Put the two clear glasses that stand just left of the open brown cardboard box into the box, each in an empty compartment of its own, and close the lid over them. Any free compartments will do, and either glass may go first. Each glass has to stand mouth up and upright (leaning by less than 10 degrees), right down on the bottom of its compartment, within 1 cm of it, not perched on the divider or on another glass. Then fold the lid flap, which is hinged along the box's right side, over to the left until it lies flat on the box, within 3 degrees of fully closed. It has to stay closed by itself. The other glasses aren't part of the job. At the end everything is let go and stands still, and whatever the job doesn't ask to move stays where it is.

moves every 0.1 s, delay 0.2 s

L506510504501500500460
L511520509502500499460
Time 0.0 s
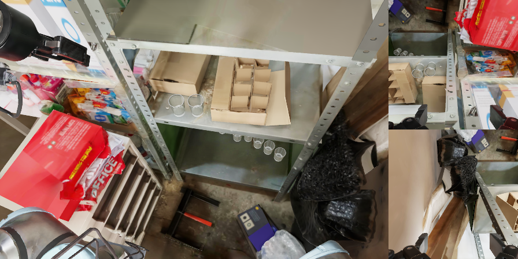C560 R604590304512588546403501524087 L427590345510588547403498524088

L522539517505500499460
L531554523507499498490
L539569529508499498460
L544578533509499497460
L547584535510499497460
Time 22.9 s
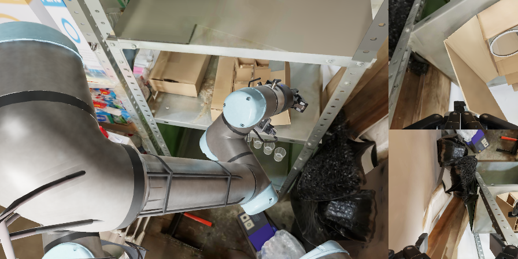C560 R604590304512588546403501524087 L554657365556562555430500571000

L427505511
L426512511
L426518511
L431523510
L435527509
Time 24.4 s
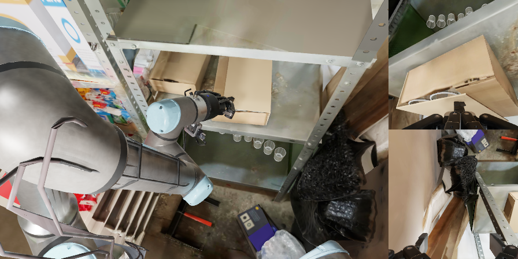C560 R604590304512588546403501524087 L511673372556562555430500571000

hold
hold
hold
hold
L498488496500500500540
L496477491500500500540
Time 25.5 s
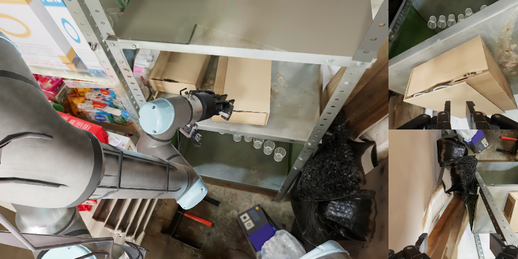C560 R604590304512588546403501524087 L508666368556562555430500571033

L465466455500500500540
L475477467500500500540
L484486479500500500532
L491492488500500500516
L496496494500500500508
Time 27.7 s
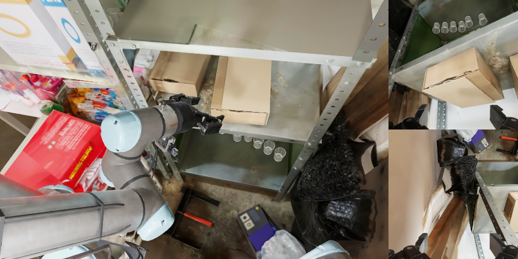C560 R604590304512588546403501524087 L496653352556562555430500571088

done
